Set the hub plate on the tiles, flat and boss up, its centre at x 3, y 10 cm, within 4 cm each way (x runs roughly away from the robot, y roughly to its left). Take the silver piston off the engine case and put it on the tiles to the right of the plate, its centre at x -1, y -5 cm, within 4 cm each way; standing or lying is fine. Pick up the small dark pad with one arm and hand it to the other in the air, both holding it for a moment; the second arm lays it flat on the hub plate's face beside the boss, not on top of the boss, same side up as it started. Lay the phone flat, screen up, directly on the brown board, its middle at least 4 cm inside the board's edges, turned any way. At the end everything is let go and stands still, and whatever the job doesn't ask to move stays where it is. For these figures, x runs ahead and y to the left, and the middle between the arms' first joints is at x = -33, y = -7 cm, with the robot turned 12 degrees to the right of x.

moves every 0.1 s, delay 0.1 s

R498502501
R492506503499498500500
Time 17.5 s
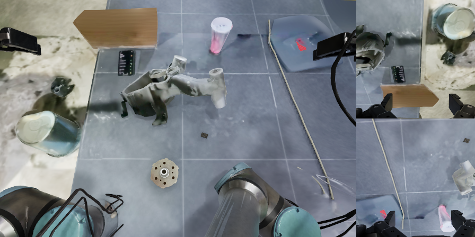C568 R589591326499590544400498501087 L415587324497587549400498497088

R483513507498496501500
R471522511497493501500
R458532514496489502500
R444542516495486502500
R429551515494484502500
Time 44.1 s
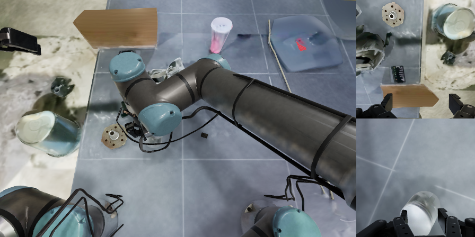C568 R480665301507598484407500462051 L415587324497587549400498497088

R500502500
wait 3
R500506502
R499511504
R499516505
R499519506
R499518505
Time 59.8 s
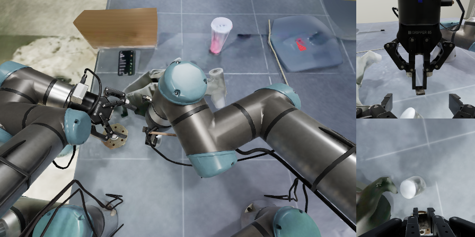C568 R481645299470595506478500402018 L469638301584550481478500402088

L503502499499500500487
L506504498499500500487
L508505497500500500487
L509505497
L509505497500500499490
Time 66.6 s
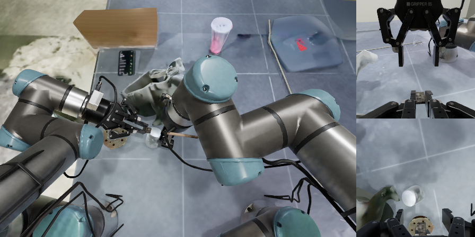C568 R492638296470595507478500402068 L477643299584550481478500402018

R505497499
R503498500
hold
hold
hold
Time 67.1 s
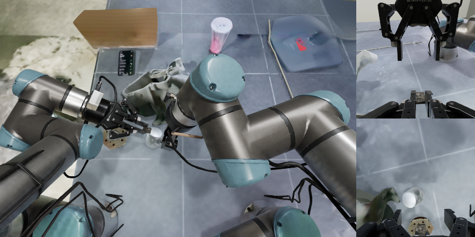C568 R493637296470595506478500402070 L477643299584550481478500402018

hold
L496502502500498500490
L485508507500494500490
L468517513500489500490
L449527518500482501490
L430536520500476501490
L414543518500471502490
L404547511500468502490
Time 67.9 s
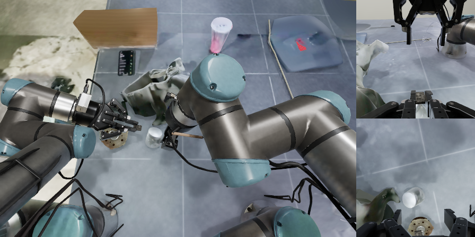C568 R493637296470595506478500402070 L466648303586551492491500400018

L400548503500467502490
L403546494500467502490
L413542487500469502490
L427535483500474502490
L446526484500480501490
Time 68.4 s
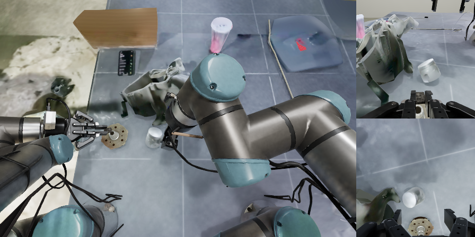C568 R493637296470595506478500402070 L438662303583552521525500403018

L465517488500487501490
L480510492500492500490
L490506496500496500490
L495503498
L498502499
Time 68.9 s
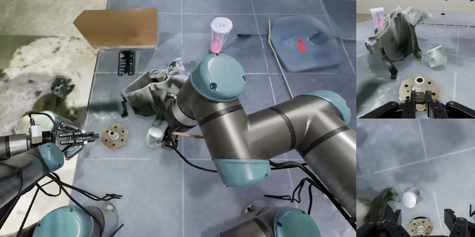C568 R493637296470595507478500402070 L427667300579553532538500407018

hold
hold
hold
L504505501
L507509501
L510513502
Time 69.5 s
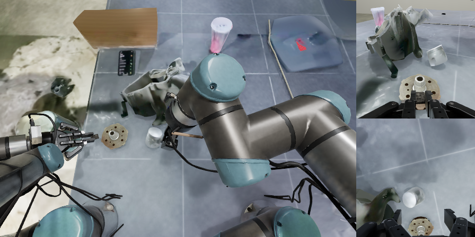C568 R493637296470595507478500402070 L427668300578553533538500408017

L512516503
L513518503
L513519503
L512518503
L511517503
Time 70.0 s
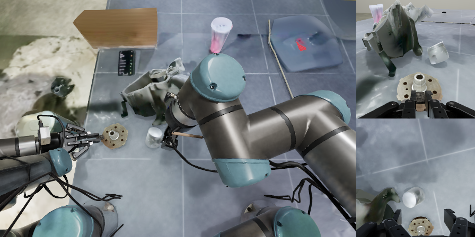C568 R493637296470595507478500402070 L430672301578553533538500408017

L509514502
L507511502
L505508501
L503505501
L502503501500500500531
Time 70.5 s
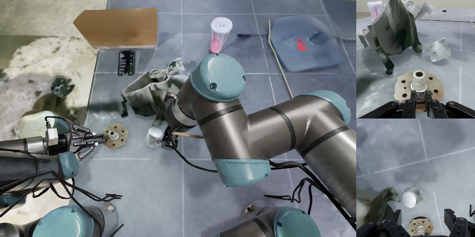C568 R493637296470595507478500402070 L432676301578553533538500408017

L501501500500500500531
L500500500500500500531
L500500500499500500531
L500500500499500500521
L500500500500500500506
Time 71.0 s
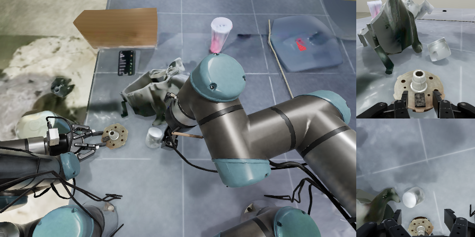C568 R493637296470595507478500402070 L433677301578553533538500408048

hold
hold
hold
hold
hold
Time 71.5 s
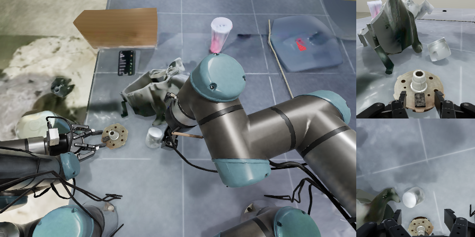C568 R493637296470595507478500402070 L433677301578553533538500408048

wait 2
L498495499499500500508
L496491499499500500508
L494486498500500500516
L492483498500500500516
L491482497500500500516
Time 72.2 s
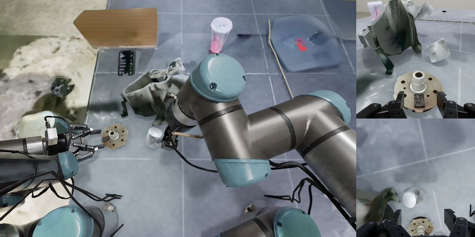C568 R493637296470595507478500402070 L432675301579553532538500408056

L491481497500500500515
L491481497500500500516
L491481497500500500515
L491481497500500501517
L491481497500500501516
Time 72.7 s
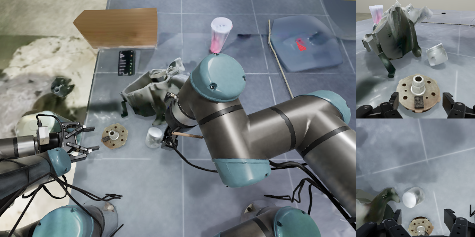C568 R493637296470595507478500402070 L429669300579553532538499408078

L493485498500500501509
L495489499500500500508
L497494499
L498497500
L499498500
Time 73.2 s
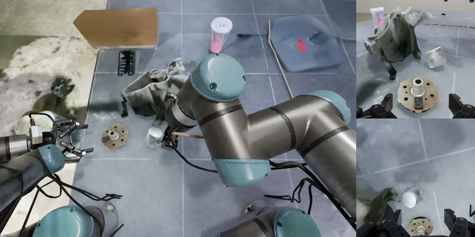C568 R493637296470595507478500402070 L428666299578553532538499408087

hold
hold
hold
L498500504501502502500
L496503512503506506500
L492508525505512511500
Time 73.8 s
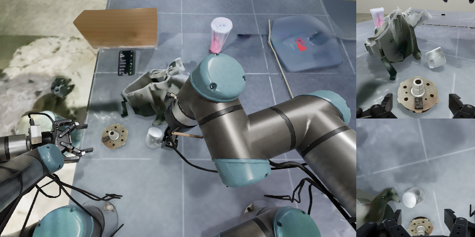C568 R493637296470595507478500402070 L428666299578553532538500407087

L488515541508520518500
L484520558511529524500
L483525576515538530500
L484527593517546534500
L489528608520553537500
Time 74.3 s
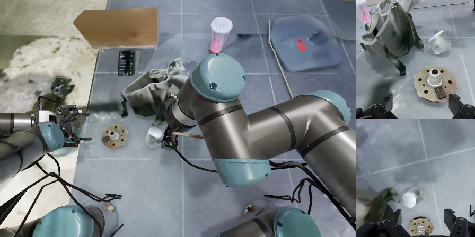C568 R493637296470595507478500402070 L423671315571568518510516402087

L496528621521559539500
L505525630522564539500
L508519602516550530500
L516515605516552529500
L525512607515553529500
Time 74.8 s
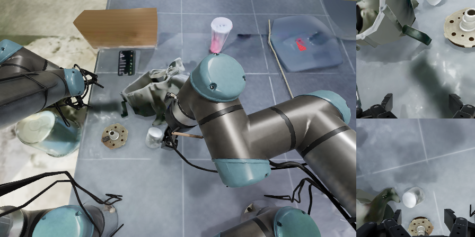C568 R493637296470595507478500402070 L421678347548588500452526417087

L535510614516556530500
L544507615515558530500
L550504609514555529500
L551501596512550525500
L546499578509541521500
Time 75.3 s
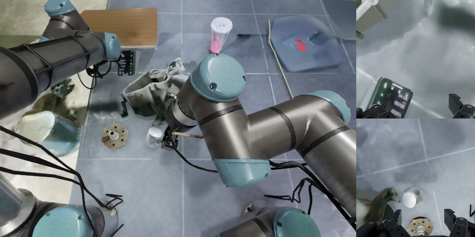C568 R493637296470595507478500402070 L432680383514599496407512466087

L537499557506530516500
L525499536504519510500
L515500521502511506500
L508501511501506503500
L504501505500503502500
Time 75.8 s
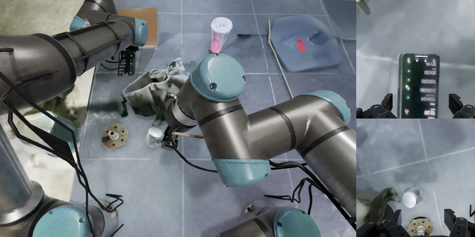C568 R493637296470595507478500402070 L440679396501600500400501490087

L502501502
hold
hold
hold
hold
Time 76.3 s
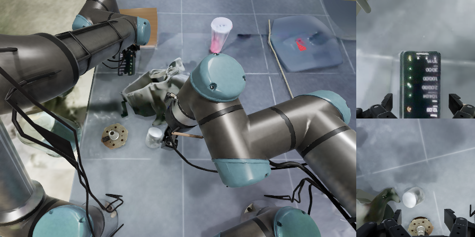C568 R493637296470595507478500402070 L441680397500600500400500492087

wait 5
L499506499
L499511499
L499516498
L498520497
L499516498
L499516498
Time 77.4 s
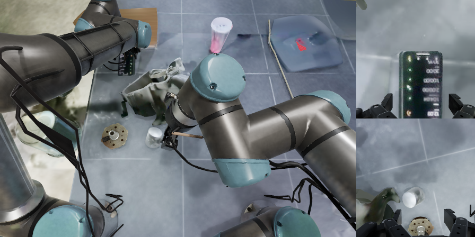C568 R493637296470595507478500402070 L441683397500600500400500492087

L499516498
L499512499
L499511499
L499509499
L499508499
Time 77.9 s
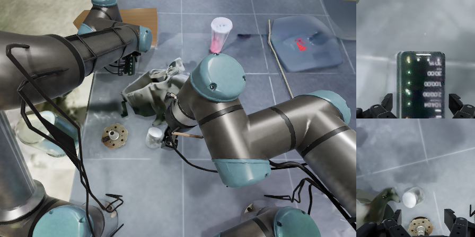C568 R493637296470595507478500402070 L441687396500600500400500492087

L499508499
L499506499
L499505499
L499503499
L499502499
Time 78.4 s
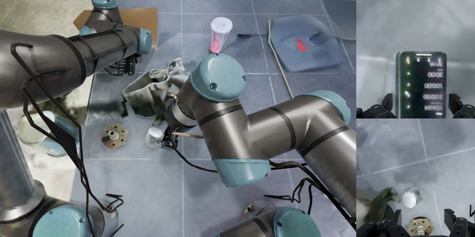C568 R493637296470595507478500402070 L441689396500600500400500492087

L499501499500499500460
L499501499500499500460
L499501500500499500460
L500500500
L500500500500500500460
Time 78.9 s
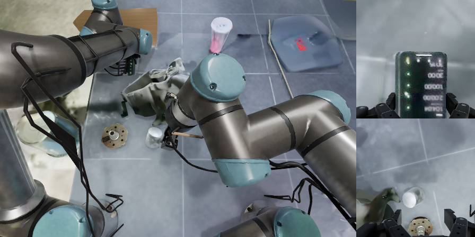C568 R493637296470595507478500402070 L441689396500600500400500492078

L500500500500500500460
L500500500500500500460
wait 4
L500495500
L500490500
L500485500
L500480500
L500477501
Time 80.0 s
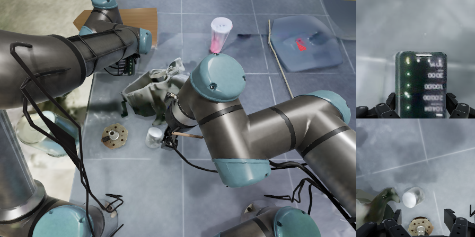C568 R493637296470595507478500402070 L441688396500600499400499492078

L500477501
L500481501
L500486501
L500491501
L500494501
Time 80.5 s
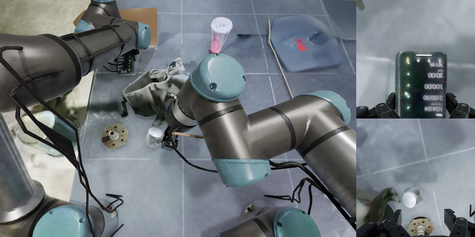C568 R493637296470595507478500402070 L441683396500600499400499492078

L500495501
L500496501
L500497501
hold
hold
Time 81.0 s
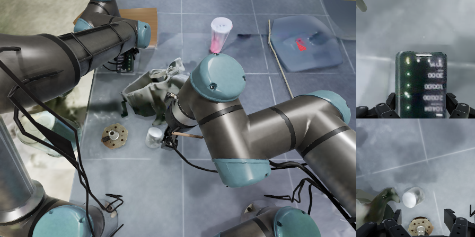C568 R493637296470595507478500402070 L441682396500600499400500492078

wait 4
L500500503
L501499515
L503498531
L504498549
L505498566
L504497579
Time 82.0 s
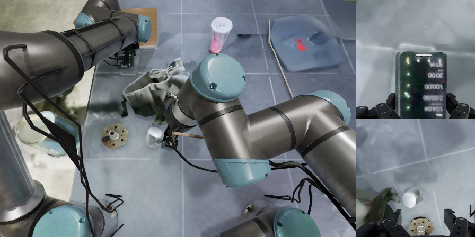C568 R493637296470595507478500402070 L441680403500600500400500492078

L503498586
L500499587
L498501583
L496503575
L495505564
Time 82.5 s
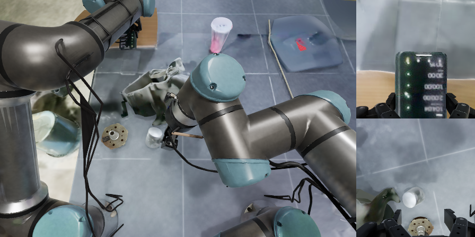C568 R493637296470595507478500402070 L441679428500600500400500492078

L495506551
L495506537
L497505523
L498504513
L499504506
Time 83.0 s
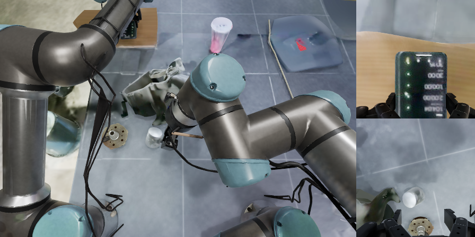C568 R493637296470595507478500402070 L440679443500600500400500492078

L499504502
L499504500
L500504500
L500504500
L500504500
L500504499
L500504499
L500503499
L500503499
L500503499
L500503499
L500507499
L500511499
L500512500
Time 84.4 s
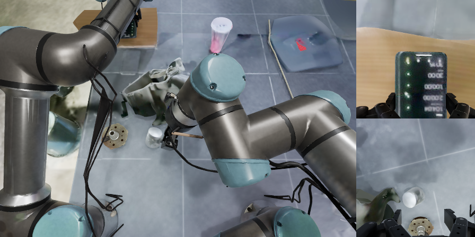C568 R493637296470595507478500402070 L440680444500600500400500492078

L500513500
L500513500
L500512500
L500511500
L500510500
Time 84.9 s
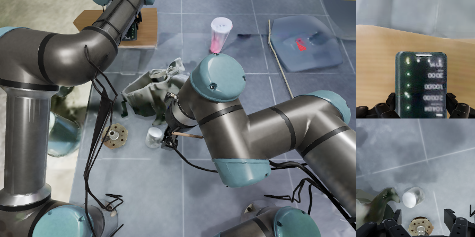C568 R493637296470595507478500402070 L440684444500600500400500492078

L500509500
L500508500
L500506500
L500504500
L500503500500500500514
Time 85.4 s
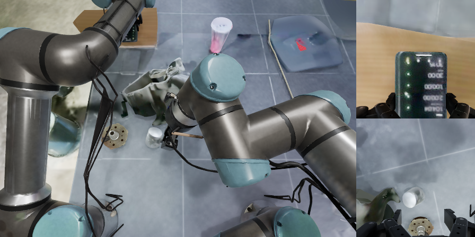C568 R493637296470595507478500402070 L440686444500600500400500492078

L500502500500500500509
L500501500500500500509
L500500500500500500509
L500500500500500500508
hold
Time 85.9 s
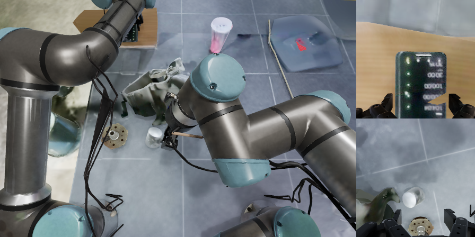C568 R493637296470595507478500402070 L440687444500600500400500492087

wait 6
L500495500
L500490500
L500485500
L500480501
L500481501
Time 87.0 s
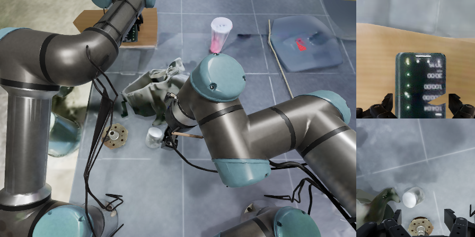C568 R493637296470595507478500402070 L440686443500600499400499492087

L500484501
L500489501
L500492501
L500494502
L500495502
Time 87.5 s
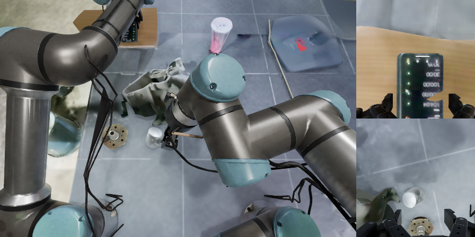C568 R493637296470595507478500402070 L440683443500600499400499492087

L500495502
L500496501
L500497501
L500497501
L500497501
L500497501
L500498501
L501498500
L501498500
L501498500
hold
